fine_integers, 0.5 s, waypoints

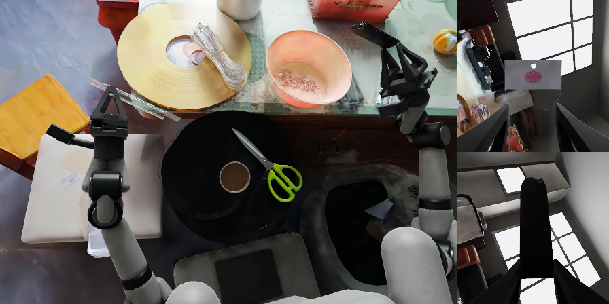R 483 -317 257, 69 50 52, -37 -37 85, 29. L 517 274 180, 93 -20 31, -34 -15 93, 42. Camera 150 173 719, 34 -18 -92, -22 -97 11
48262,-31656,25742,6184,10995,20358,2890,51728,27414,18035,11633,7371,13510,4235

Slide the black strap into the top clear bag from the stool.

50903,-19532,27315,1613,13293,18458,1558,53752,23603,20892,7545,8987,14246,3043
